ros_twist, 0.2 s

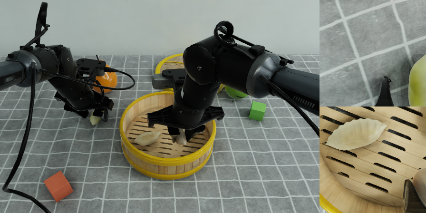R 388 -6 77, 18 8 -98, 18 -98 -5, 23. L 511 205 19, 29 -15 -95, -30 -95 6, 54. Camera 16 41 503, 73 -1 -68, 0 -100 0

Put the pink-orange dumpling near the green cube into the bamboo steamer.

right_twist: {linear: {x: -0.001, y: 0.011, z: -0.048}, angular: {x: -0.04, y: 0.04, z: 0.10}}
right_gripper: {position: 0.000}
left_twist: {linear: {x: 0.000, y: 0.000, z: 0.000}, angular: {x: 0.00, y: 0.00, z: 0.00}}
left_gripper: {position: 0.056}
